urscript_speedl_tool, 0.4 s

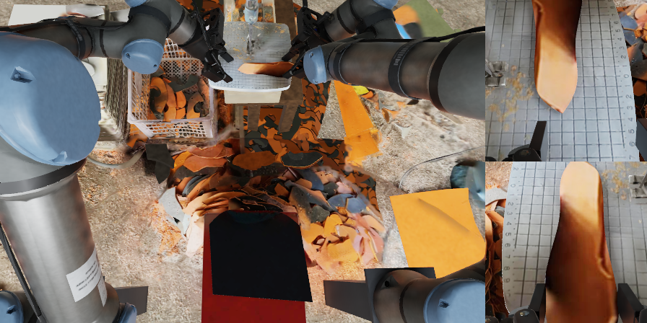R 136 744 569, -56 83 0, 0 0 100, 54. L -30 728 547, 59 81 -2, -3 -1 -100, 64. Camera 758, 1 94 35, 100 -1 0

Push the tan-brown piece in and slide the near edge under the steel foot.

speedl(in_tool([0.043, -0.023, 0.033, 0.00, 0.00, 0.00]), a=5) # right
rq_move(127) # right
speedl(in_tool([0.001, 0.000, 0.000, 0.00, 0.00, 0.00]), a=5) # left
rq_move(70) # left
